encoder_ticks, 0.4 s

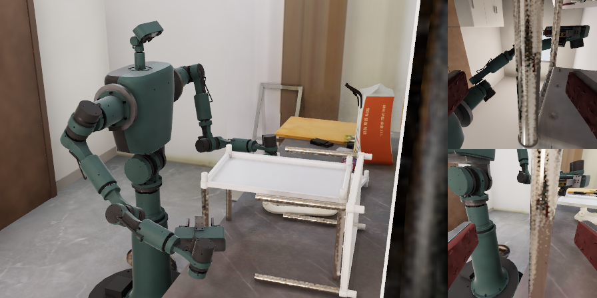R joints 145 -70 67 24 113 -120 75, 378 -344 154, -36 93 -1, 93 36 1, 68. L joints -105 -104 106 -79 -81 89 -96, 363 10 169, -30 -96 1, 96 -30 3, 68. Camera 942 -1676 929, -32 88 -34, 94 34 0
3694,1253,2812,2322,3332,685,2898,68,850,866,3254,1145,1121,3060,951,68

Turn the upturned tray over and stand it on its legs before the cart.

3658,1333,2852,2349,3365,698,2916,68,924,919,3202,1002,1106,3066,891,69
